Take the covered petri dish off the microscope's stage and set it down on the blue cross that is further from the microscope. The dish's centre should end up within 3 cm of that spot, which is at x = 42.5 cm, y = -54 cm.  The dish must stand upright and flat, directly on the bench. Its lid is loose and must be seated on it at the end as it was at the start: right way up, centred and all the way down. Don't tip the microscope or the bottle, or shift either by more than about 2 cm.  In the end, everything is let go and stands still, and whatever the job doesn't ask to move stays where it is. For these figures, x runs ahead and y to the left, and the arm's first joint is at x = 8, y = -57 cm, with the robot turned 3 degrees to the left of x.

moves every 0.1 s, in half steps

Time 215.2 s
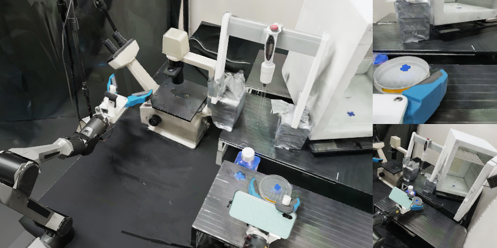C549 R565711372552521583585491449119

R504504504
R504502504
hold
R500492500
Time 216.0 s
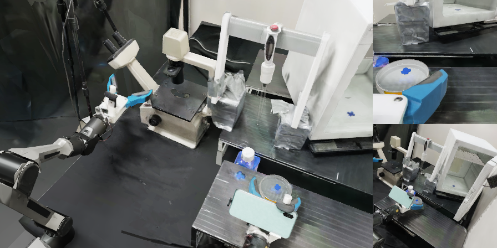C549 R564708371552521583585491448119

R483446473504500498500
R485458477
R487470481504500500500
R491486487
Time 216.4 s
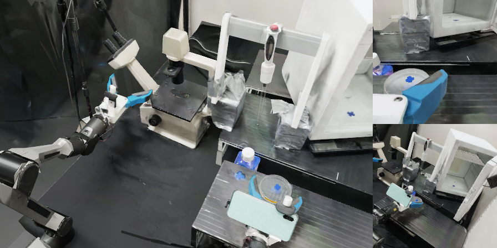C549 R563701368553518583585492448119

R494492494
R496494496
R496492498
R496492498
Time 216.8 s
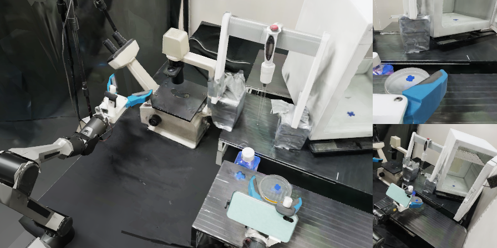C549 R562701367553518583585492448119

R496492498
R498494498
hold
hold
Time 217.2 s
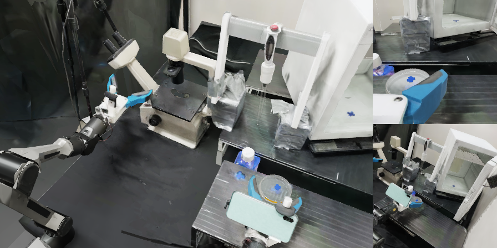C549 R562700367553517583585492448119

hold
hold
hold
hold
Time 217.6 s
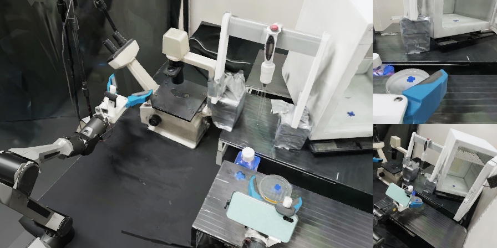C549 R562700367553517583585492448119

hold
hold
hold
hold
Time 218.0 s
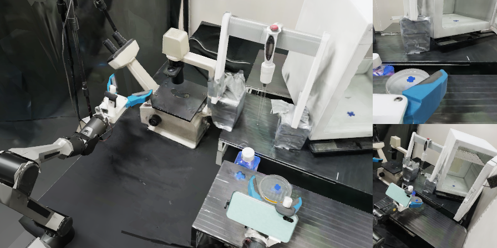C549 R562700367553517583585492448119

hold
hold
hold
hold
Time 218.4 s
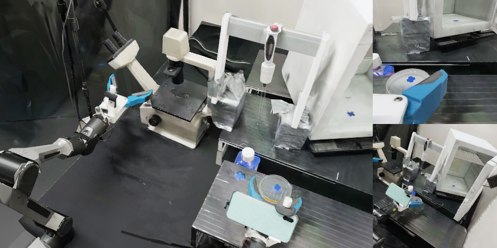C549 R562700367553517583585492448119

done
